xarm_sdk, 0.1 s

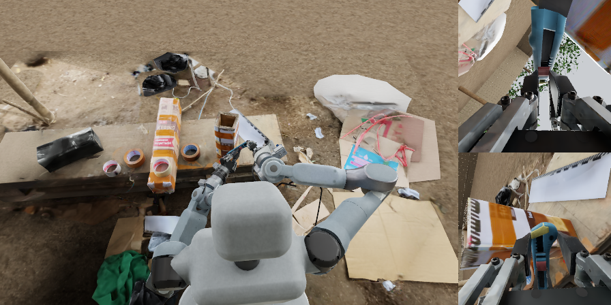R 552 -93 217, 82 18 -54, -40 -49 -77, 33. L 534 -41 199, 80 -59 -4, 40 49 77, 13. Camera -139 46 1186, 56 -3 -83, -8 -100 -2
right.set_servo_cartesian([552.0, -93.1, 217.2, -125.2, -19.2, -64.3])
right.set_gripper_position(275)
left.set_servo_cartesian([533.9, -40.6, 199.4, 92.6, 39.4, 55.2])
left.set_gripper_position(107)

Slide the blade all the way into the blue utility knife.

right.set_servo_cartesian([551.9, -93.3, 216.9, -125.3, -19.2, -64.3])
right.set_gripper_position(0)
left.set_servo_cartesian([536.6, -52.4, 204.5, 92.6, 39.3, 55.0])
left.set_gripper_position(0)
